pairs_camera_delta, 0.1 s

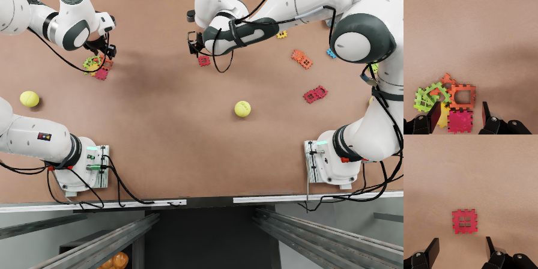R 14 -350 1082, -2 23 97, 97 -22 7, 68. L -428 -345 1089, -10 20 97, 96 28 4, 61. Camera 1052, 0 -22 -97

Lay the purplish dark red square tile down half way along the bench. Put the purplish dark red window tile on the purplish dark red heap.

R: position x=-3 y=-7 z=+9 rotation rx=+0.7 ry=+1.1 rz=+0.6 grip=+1 | L: position x=-6 y=+7 z=-7 rotation rx=+0.5 ry=-0.7 rz=+0.7 grip=-1
